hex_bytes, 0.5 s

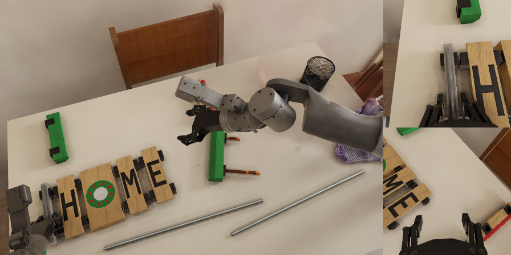R -13 634 399, -65 69 31, 29 -15 94, 66. L -375 785 209, -24 74 63, 93 0 36, 30. Camera 811, 0 85 53, 100 0 0

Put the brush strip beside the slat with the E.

80080080080080080016D87F802632800800800924
